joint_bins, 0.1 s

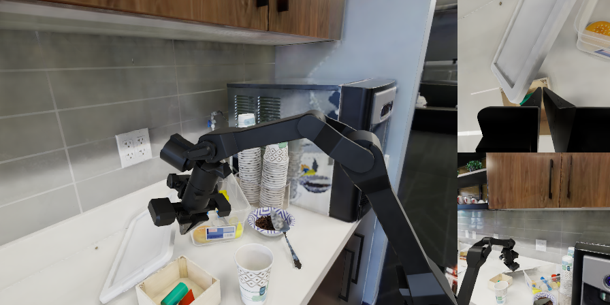R joints 16 119 103 -49 -2 32, 479 141 147, 38 15 -91, -22 -94 -25, 2. Camera 43 453 513, 64 -70 -32, -75 -66 -4

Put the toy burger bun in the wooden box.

110 142 146 127 118 130 12
